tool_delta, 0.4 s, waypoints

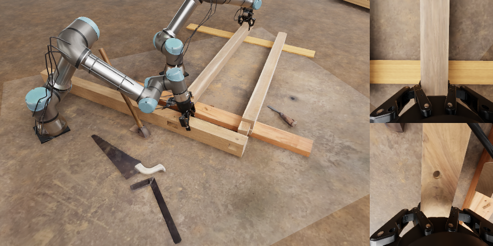R 35 953 940, 27 95 -14, 38 3 93, 73. L 504 939 2057, 1 100 0, -89 0 45, 64. Camera 1023, 0 71 71, 100 0 0

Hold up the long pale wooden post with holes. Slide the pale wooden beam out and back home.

R492501482500498499459 L500500500500500500459
